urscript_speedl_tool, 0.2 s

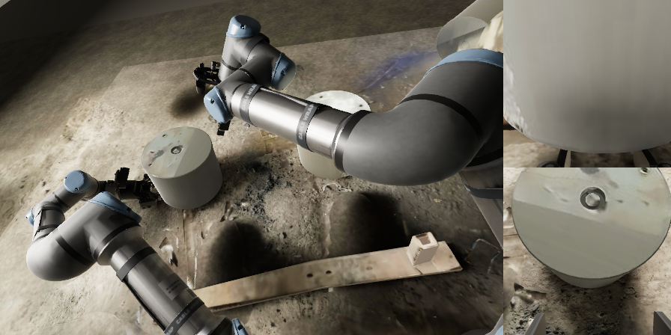R -250 589 672, -49 87 -5, -9 1 100, 88. L -542 835 643, 93 34 9, 10 0 -100, 56. Camera 848, -19 76 62, 97 24 0

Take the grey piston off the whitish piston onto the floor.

speedl(in_tool([0.000, 0.000, 0.000, 0.00, 0.00, 0.00]), a=5) # right
rq_move(0) # right
speedl(in_tool([-0.010, 0.003, -0.030, 0.00, 0.00, 0.00]), a=5) # left
rq_move(93) # left
